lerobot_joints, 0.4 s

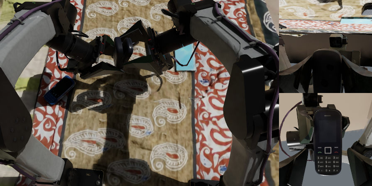R joints 20 122 97 -58 -71 97, 341 76 192, -28 90 -33, -95 -30 0, 77. L joints 1 106 81 -68 42 -88, 331 98 143, -3 -67 -74, 100 0 -4, 53. Camera 57 -2 646, 35 6 -94, 8 -100 -4
{"right_j1.pos": 19.9, "right_j2.pos": 122.2, "right_j3.pos": 97.4, "right_j4.pos": -58.4, "right_j5.pos": -70.7, "right_j6.pos": 96.9, "right_grip.pos": 88, "left_j1.pos": 1.3, "left_j2.pos": 106.0, "left_j3.pos": 81.0, "left_j4.pos": -68.4, "left_j5.pos": 42.0, "left_j6.pos": -88.3, "left_grip.pos": 61}

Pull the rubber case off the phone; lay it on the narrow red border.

{"right_j1.pos": 20.0, "right_j2.pos": 122.3, "right_j3.pos": 93.4, "right_j4.pos": -51.4, "right_j5.pos": -76.7, "right_j6.pos": 100.4, "right_grip.pos": 88, "left_j1.pos": 2.5, "left_j2.pos": 105.6, "left_j3.pos": 84.7, "left_j4.pos": -76.5, "left_j5.pos": 34.4, "left_j6.pos": -88.2, "left_grip.pos": 15}
